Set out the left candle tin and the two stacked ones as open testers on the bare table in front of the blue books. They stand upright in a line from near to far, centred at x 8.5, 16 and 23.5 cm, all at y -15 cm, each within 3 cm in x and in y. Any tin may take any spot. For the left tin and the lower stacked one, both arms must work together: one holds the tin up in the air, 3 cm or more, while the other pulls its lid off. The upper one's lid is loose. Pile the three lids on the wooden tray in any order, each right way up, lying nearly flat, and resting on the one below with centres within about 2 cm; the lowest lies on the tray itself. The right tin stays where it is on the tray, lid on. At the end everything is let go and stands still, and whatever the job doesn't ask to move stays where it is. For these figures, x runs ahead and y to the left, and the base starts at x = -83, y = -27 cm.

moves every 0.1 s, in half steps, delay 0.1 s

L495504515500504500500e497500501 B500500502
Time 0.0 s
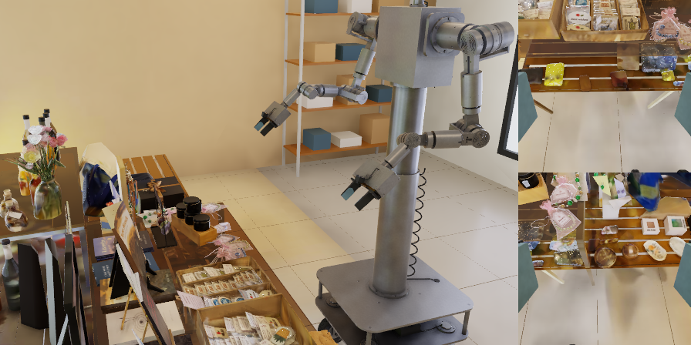C520 R500657805431569478469499595082e608617845 L576666618429566475467501594082e688620654 E500547

R499496496 L480516554503516499500e491500508
R499496496 L467534616506532496500e482502515
R499496497 L460542674508546496500e476502521
R499496496 L461540721511556499500e471502528
R499496496 L471532754510564501500e467502535
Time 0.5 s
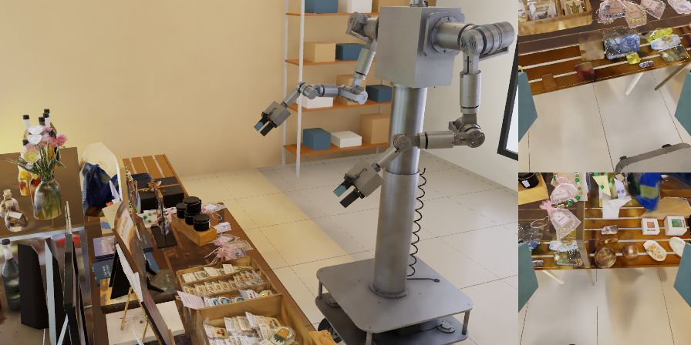C520 R500657805431569478469499595082e608617845 L570675649428569499496497600082e685620658 E500547

L487520774509570505500e462500538
L508504781509572510500e461498542
L528490771508570513500e461496542
L543478751507564515500e462494542
L554470721506558519500e466492539
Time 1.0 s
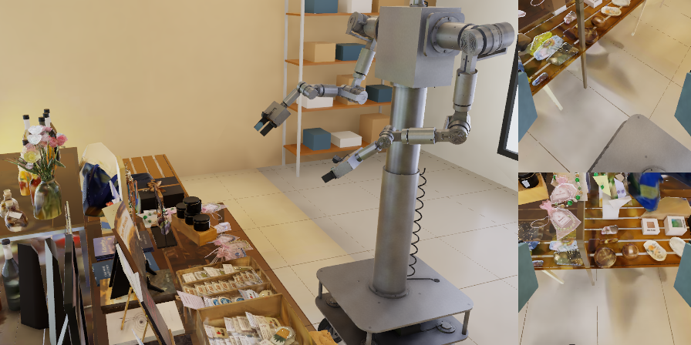C520 R500657805431569478469499595082e608617845 L573678723440562550558491581082e676620668 E500547

L556468684504552518500e469492534
L553472643503542516500e473492529
L538476600504528514500e482492523
L521486556501516509500e489496513
L502494518e494498504
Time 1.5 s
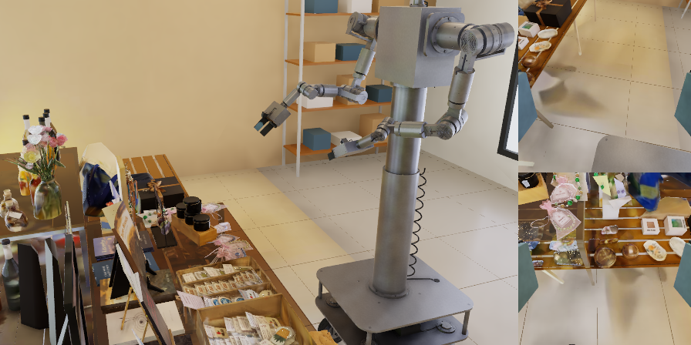C520 R500657805431569478469499595082e608617845 L587672764457552573586499552082e670618676 E500547

L494496498
L494498494
L493498496
L493498496
L494498494
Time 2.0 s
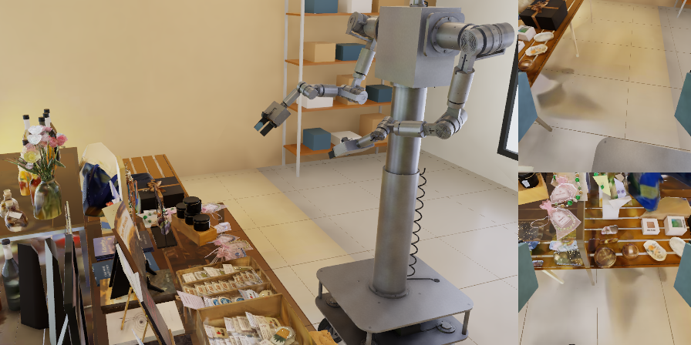C520 R500657805431569478469499595082e608617845 L588672765457552574587500550082e670618676 E500547

L495498496
L496500499
hold
hold
hold
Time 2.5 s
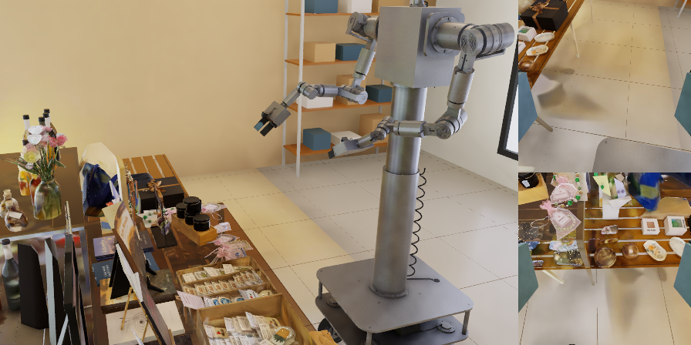C520 R500657805431569478469499595082e608617846 L588671765457552574587500550082e669618676 E500547

hold
R502500505e501500509
R511500517506494500500e502498532
R523500531513488500500e502492562
R543506540517482499500e506486589
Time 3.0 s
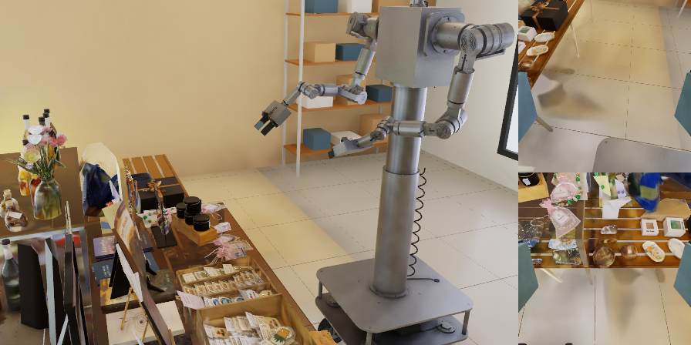C520 R501656806431569478466496594082e608616851 L588671765457552574587500550082e669618676 E500547

R569516547521476494500e509476609
R597532550525470488500e509462621
R627548554529466478500e511446628
R661562566531464470500e511432628
R688568581531464464500e511420622
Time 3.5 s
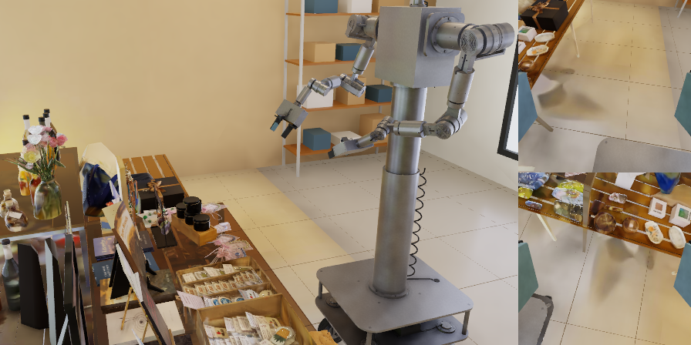C520 R527664818446581477441483579082e610607879 L588671765457552574587500550082e669618676 E500547

R707566598532466456500e509412609
R712552610533470454500e504410592
R700532613530476455500e502414575
R675514606524482460500e500424557
R634502586519488469500e499440540
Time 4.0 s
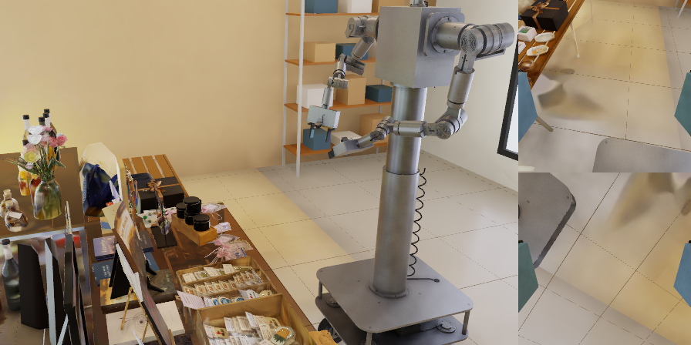C520 R580677843488599493417494556082e612586903 L588671765457552574587500550082e669618676 E500547

R579496554513494481500e499466521
R527496520504498493500e499486508
R505500504
hold
hold
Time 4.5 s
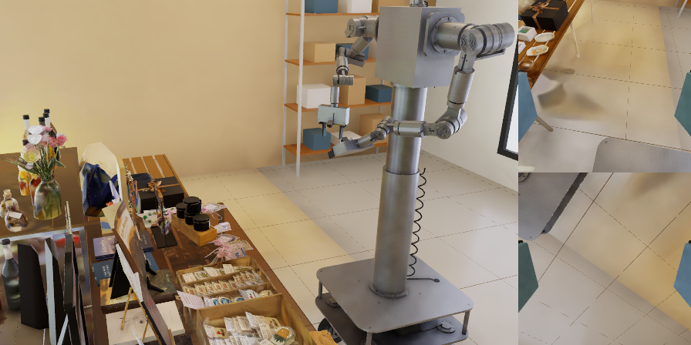C520 R594677853500600500415500552082e611579908 L588671765457552574587500550082e669618676 E500547

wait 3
B505501504
B510501508
B515502511
B518502513
B519503514
B519503514
B519503514
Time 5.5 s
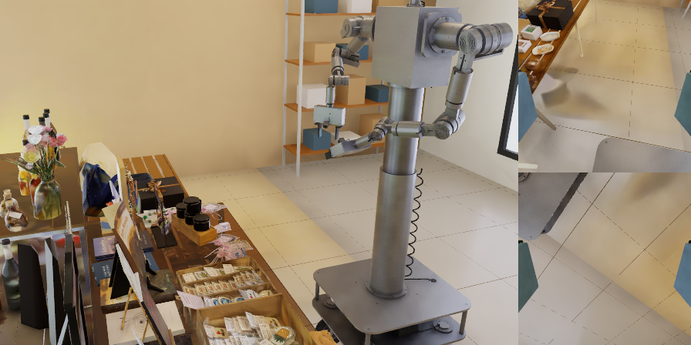C520 R588677849500600500414500550082e604579905 L583671762455552573585500552082e667618675 E500547

B519503514
B519503514
B519503514
B519503514
B519503514
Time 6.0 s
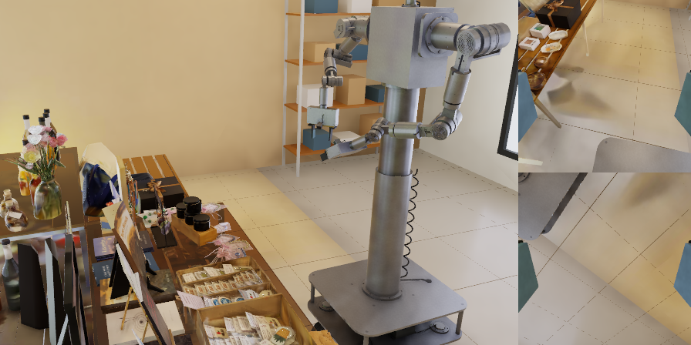C520 R579677844500600500412500547082e593579901 L577671756453552571583500555082e664618673 E500547

B519503514
B519503514
B519503514
B519503514
B519503514
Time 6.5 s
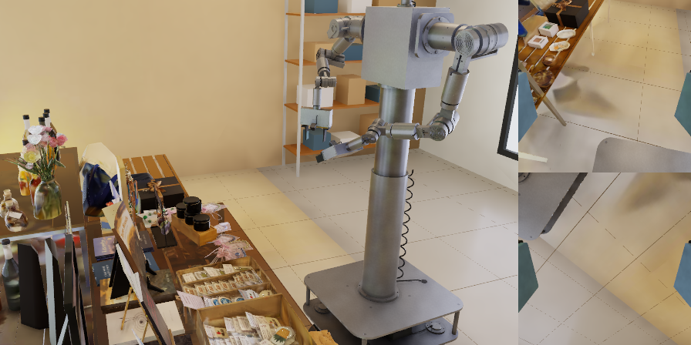C520 R570677839500600500410500544082e582579896 L572671751450552570581500558082e662618670 E500547

B518503514
B518503515
B518503514
B519503514
B519503514
